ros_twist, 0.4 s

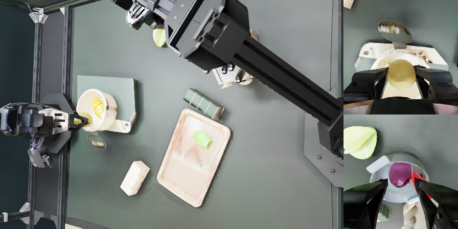R 263 -68 74, -20 -15 -97, 59 -81 0, 43. L 4 211 121, -1 0 -100, 0 100 0, 33. Camera 0 -500 746, 4 55 -84, 4 -84 -55

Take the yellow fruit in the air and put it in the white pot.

right_twist: {linear: {x: 0.001, y: -0.002, z: 0.000}, angular: {x: 0.00, y: 0.00, z: 0.00}}
right_gripper: {position: 0.043}
left_twist: {linear: {x: -0.001, y: 0.002, z: -0.001}, angular: {x: 0.00, y: 0.00, z: 0.00}}
left_gripper: {position: 0.028}
